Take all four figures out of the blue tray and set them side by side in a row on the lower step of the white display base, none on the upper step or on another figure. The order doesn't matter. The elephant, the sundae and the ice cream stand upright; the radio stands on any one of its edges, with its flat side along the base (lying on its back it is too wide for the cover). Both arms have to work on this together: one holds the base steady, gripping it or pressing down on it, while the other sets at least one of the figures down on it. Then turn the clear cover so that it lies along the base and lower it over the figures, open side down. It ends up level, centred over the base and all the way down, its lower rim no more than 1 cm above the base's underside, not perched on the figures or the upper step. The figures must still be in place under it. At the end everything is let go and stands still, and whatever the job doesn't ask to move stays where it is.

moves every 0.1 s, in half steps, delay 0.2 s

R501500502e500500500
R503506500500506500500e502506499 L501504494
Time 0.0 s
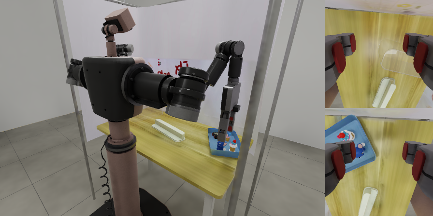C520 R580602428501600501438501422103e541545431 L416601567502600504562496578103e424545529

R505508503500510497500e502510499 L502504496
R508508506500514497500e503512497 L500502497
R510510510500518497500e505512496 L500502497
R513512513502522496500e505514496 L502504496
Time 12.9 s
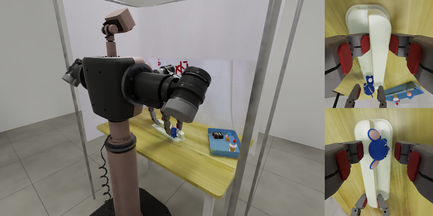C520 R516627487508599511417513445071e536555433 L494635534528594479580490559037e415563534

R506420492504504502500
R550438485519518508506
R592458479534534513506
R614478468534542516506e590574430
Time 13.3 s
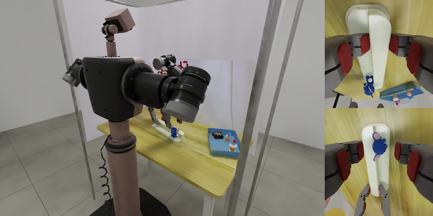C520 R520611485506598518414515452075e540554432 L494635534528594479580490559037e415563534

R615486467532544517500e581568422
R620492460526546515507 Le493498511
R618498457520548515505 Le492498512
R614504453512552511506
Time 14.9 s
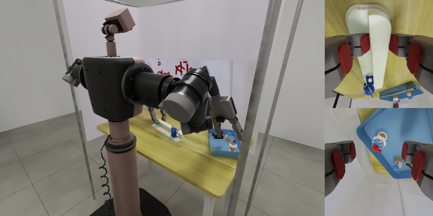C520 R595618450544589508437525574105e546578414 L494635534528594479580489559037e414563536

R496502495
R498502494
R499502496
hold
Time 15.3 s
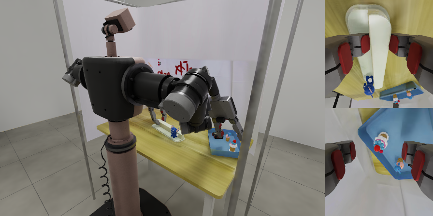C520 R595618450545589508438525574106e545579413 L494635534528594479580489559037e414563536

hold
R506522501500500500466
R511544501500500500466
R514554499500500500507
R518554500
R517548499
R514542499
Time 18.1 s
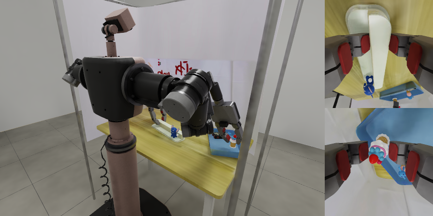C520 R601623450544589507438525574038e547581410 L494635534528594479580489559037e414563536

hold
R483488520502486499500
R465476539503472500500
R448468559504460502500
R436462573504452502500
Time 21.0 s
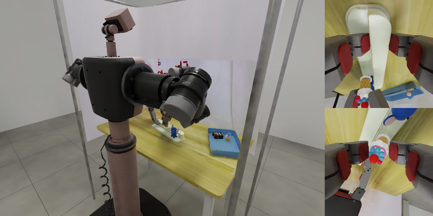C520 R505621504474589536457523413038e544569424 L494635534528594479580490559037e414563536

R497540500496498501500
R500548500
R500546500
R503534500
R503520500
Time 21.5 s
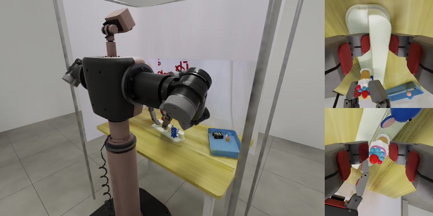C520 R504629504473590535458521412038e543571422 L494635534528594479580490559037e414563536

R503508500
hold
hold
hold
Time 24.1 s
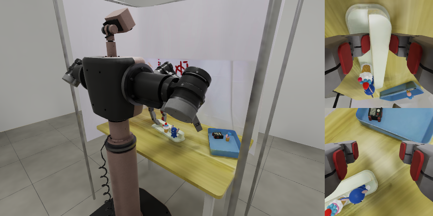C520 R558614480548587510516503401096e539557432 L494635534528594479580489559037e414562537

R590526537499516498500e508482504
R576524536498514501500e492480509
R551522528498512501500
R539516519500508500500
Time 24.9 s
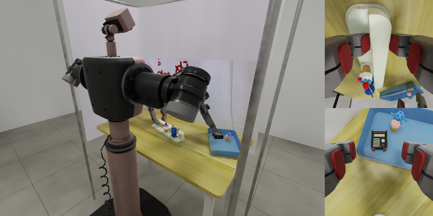C520 R582622491550586503502502400105e543551433 L494635534528594479580489559037e414562537

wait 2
R506508501498502501460
R513514503497504500460
R517524502499502498508
R516534500
R517544499e495526494
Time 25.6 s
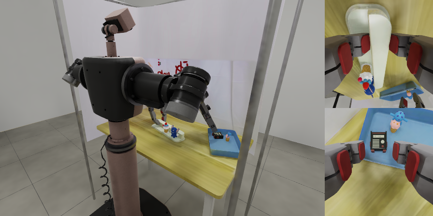C520 R584624492550586502501502400062e542551433 L494635534528594479580489559037e414562537

R520544499e491526495
R514542499
R512534498
R509518498500500500482
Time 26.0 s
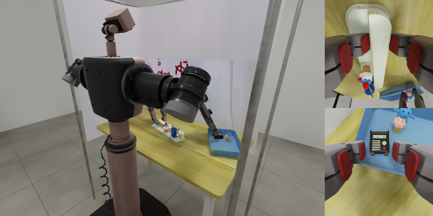C520 R588633492551586502501502400063e542554432 L494635534528594479580489559037e414562537

R503504497500500500480
hold
R500502500
Re490502503
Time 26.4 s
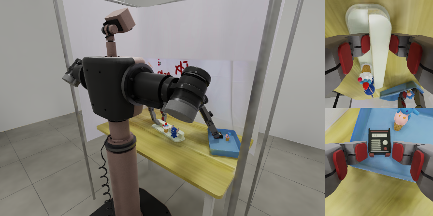C520 R589635492550586502501502400045e542556431 L494635534528594479580489559037e414562537

Re488500505
hold
hold
hold
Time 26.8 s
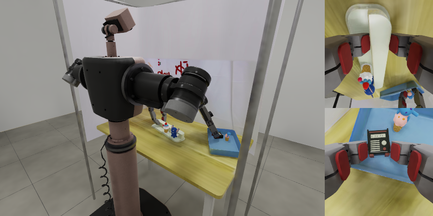C520 R589635492550586502501502400045e541556431 L494635534528594479580489559037e414562537

hold
hold
hold
hold
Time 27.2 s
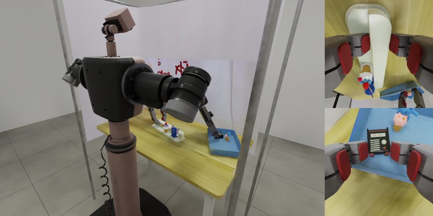C520 R589635492550586502501502400045e541556431 L494635534528594479580489559037e414562537

hold
R500476500
R500454500
R501450504
R500456503
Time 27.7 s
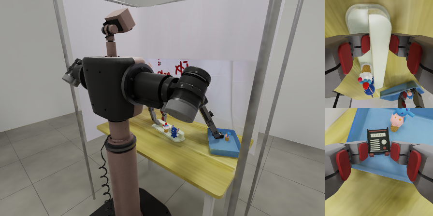C520 R589630491550586501501501400045e542555431 L494635534528594479580489559037e414562537

R500476503
R500494503
hold
hold
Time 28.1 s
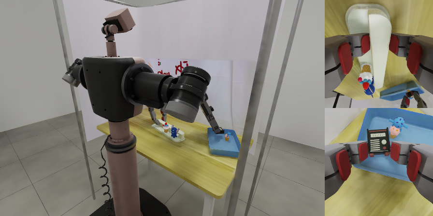C520 R589626491551586502501501400045e542552432 L494635534528594479580489559037e414562537

hold
R489492509510516510500 L501498502500500500531
R480482519522530521500 L500498500500500500531
R469472531534544529500 L500500500500500500510
R462468536541556534500
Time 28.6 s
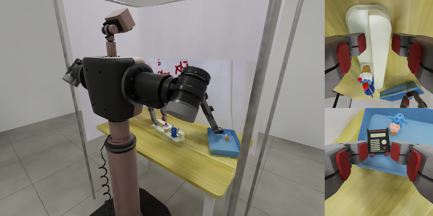C520 R585624494542591504484512402045e543549432 L494635534528594479580489559067e414562537

R459468539540560539500e532472492
R456470541538562543500e537478488
R461468540534566547500 L492476506
R458470540531566550500 L486454511
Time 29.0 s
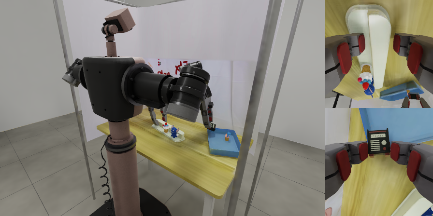C520 R576618502517597518437525427045e548545431 L494635534527594479580490559066e413561538

R456472541526566551500 L487438516496492495500
R456474541523564553500 L487432516490482490500
R455474540520564556500e520514483 L497444515478462482508
R457476538517564558500e517526483 L507458512470448476508
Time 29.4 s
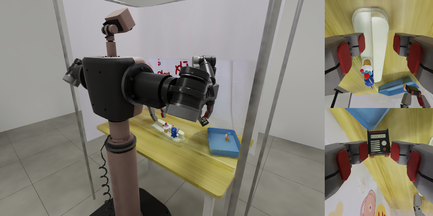C520 R567613509495595532406507466045e551545429 L491623536532592478575490565066e410563539

R460480536511562561500 L507464512466444471508
R457480538510560562500 L512462511466444468506e471590433
R454480538508558566500 L513464513468448467508e487582409
R452484537506556567500 L519460508465452464506
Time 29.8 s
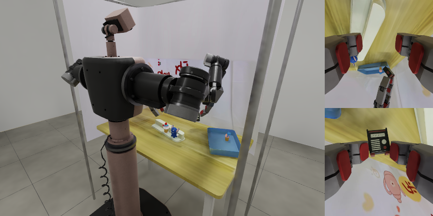C520 R556607519472581552410459516045e551551426 L494613540563574477537497593081e402578531

R454484538503554570500 L523460512464454462509
R451486538500550572500e477550485 L527460514464458460506e498542388
R452486537499546574500e476550484 L533460514461464459509e505526392
R454488535497544575500 L537460513458468459507
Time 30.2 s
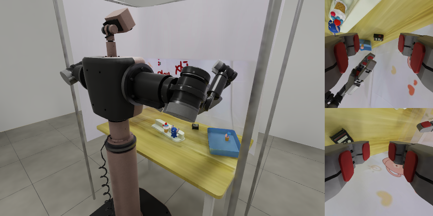C520 R545603528457560567457421543044e545561424 L500603543587546485508516598093e400589512

R452488537497542578500 L534466513464476465510
R451490538498538579500 L531472513467482470507
R456494531496530571500e456542484 L526478510475488476500
R462496526495524563500e462538482 L519484508480490483500e478512479
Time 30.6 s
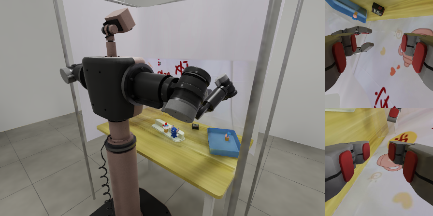C520 R537600535452538579513414549044e538569422 L507595546597522492499538593105e399593498

R473500517497518547500 L511490504490494490500e472516495
R477500513498514533500 L502504496
R488498507498506517500
R496500501e502508493
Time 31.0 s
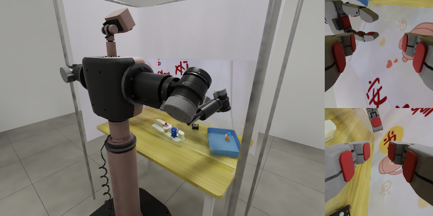C520 R532598540453522585550427546043e531574420 L510593546599513495499546589105e397594494

Re505508493
hold
hold
hold
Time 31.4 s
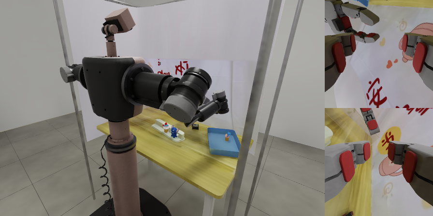C520 R531598540453521586552428546044e530575420 L510593546599513495499546589105e397594494

hold
hold
R511508494499490483505
R520516486498480466507
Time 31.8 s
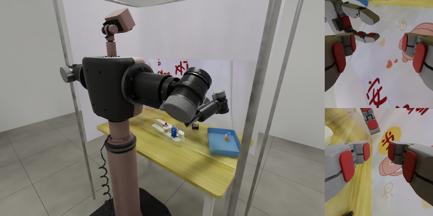C520 R531598540453521586552428546043e532574420 L510593546599513495499546589105e397594494

R532524479498472450510
R537530472494466440508
R543532470494462433512
R545532470494460430509e570422510
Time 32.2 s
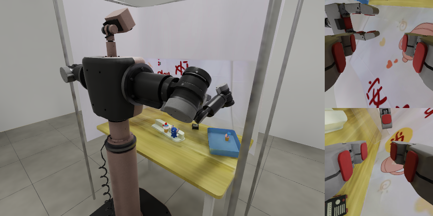C520 R536604536447541574515418555059e544567421 L510593546599513495499546589105e397594494

R544532469492460431512e549426512
R544534469494460430509
R543532470494460430513
R538532471494458430509
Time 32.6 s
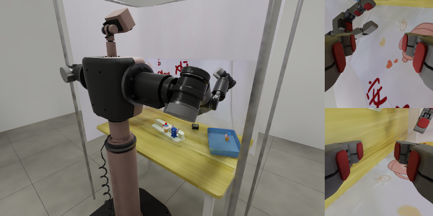C520 R545612529457570557456429554077e554554423 L510593546599513495499546589105e397594494

R538532471494458430512
R537532472494460430509
R531530475494464440514
R523528478495470450510e494536492
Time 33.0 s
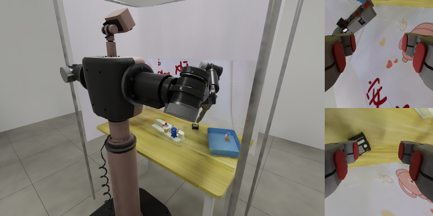C520 R554619522485589543412468536095e552553426 L510593546599513495499546589105e397594494

R519522482497478461500e504530489
R516518484497482471500
R508510494499490486500
hold
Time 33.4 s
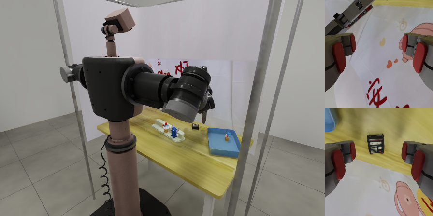C520 R558624518505591540402498518105e550559426 L510593546599513495499546589105e397594494

hold
hold
R504508505500500500462
R506518508500500500462
R505534512500500500507
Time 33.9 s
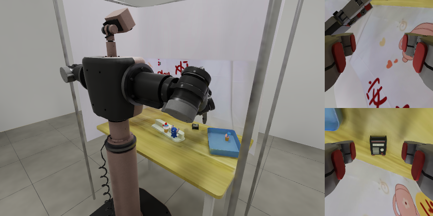C520 R559625519506591540402498518060e550560425 L510593546599513495499546589105e397594494

R503544513
R503548513
R501548514
R500534510e506496501
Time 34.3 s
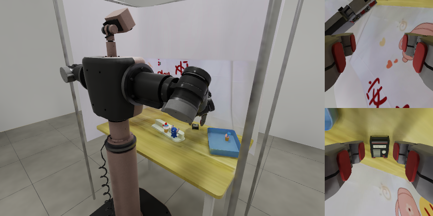C520 R560633521506591540402498518068e549561425 L510593546599513495499546589105e397594494

R501522504e510494500
R504512505
R503510503
R501504502500500500481
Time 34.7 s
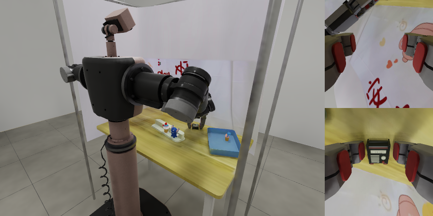C520 R560639523506592540402498518068e550561425 L510593546599513495499546589105e397594494

R500500500500500500481
R497500500
R500502500
hold
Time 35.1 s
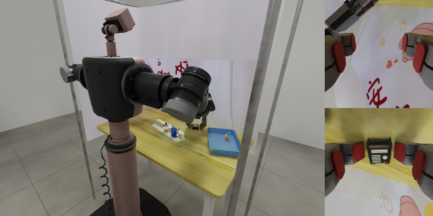C520 R560639523506592540402498518050e550561425 L510593546599513495499546589105e397594494

hold
hold
hold
hold
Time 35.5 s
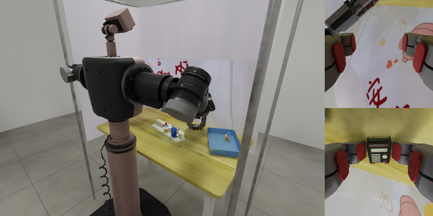C520 R560639523506591540402498518049e550561425 L510593546599513495499546589105e397594494

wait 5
R500476500
R500454500
R500450503
R500456503e514470507
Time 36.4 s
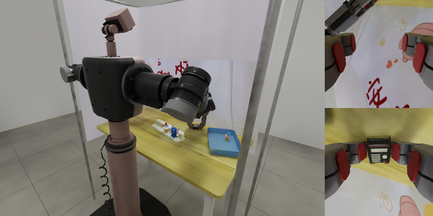C520 R560634523506592539402499518049e551558425 L510593546599513495499546589105e397594494

R501476502e513478503
R504492499
hold
hold
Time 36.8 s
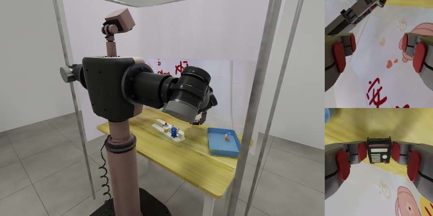C520 R560629523506591540402498518049e552555426 L510593546599513495499546589105e396594495

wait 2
L521494501492512496500
L546488499484522493500
L555482504481524492500
L558482501480526491500
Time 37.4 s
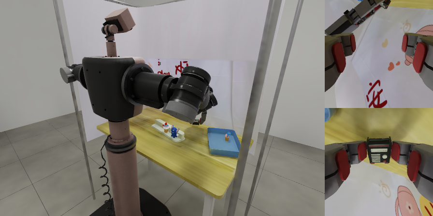C520 R560629523506591540402498518049e552555426 L514593545598510485507552585106e397592503

L545484504484522493500
L531488506489516496500
L515494503496508498500
L504496502
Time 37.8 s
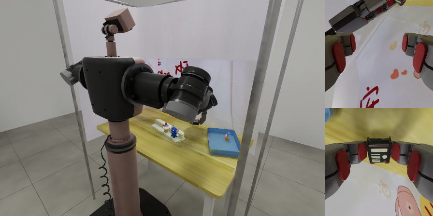C520 R560629523506591540402498518049e552555426 L524590545595502469523561576106e398586522

hold
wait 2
R498500501500498500500e498498501
R492498506502492499500e498502501
R482494512504486499500e499508498
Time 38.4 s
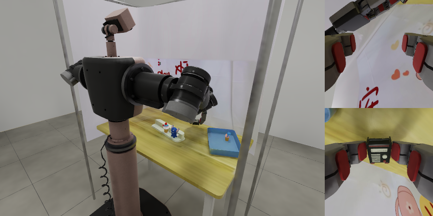C520 R560629523506591540402499517049e552556426 L525589546595502468524561576106e399584526

R474490516506480498500e496514495
R468488518509474495500e495518494
R463484521512468493500e495524491
R461480522515464493500e494526489
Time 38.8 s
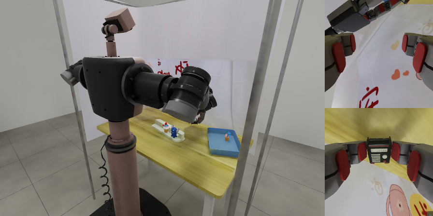C520 R555627526502589545400501502049e551558425 L525589546595502468524561576106e399584526

R459474523516464492500e494526489
R461470525517462489500e491526489
R464466522520460486500e490528488
R467462520523462487500e489534483
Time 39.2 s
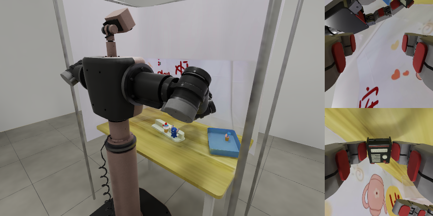C520 R547622531494584554404510475049e550564423 L525589546595502468524561576106e399584526

R470460517523464484500e489534483
R477456516524466482500e489532483
R482452512526466481500e488532482
R489452509526470478500e488532482
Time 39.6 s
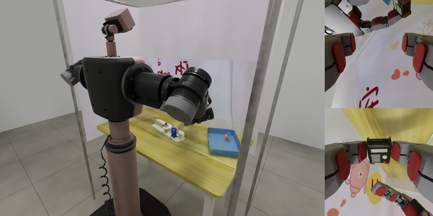C520 R541613535487574565417528452049e548570420 L525589546595502468524561576106e399584526

R495454504525474477500e488530482
R501456502523478478500e486526483
R504458499522480479500e487524485
R506462498520482481500e489522483
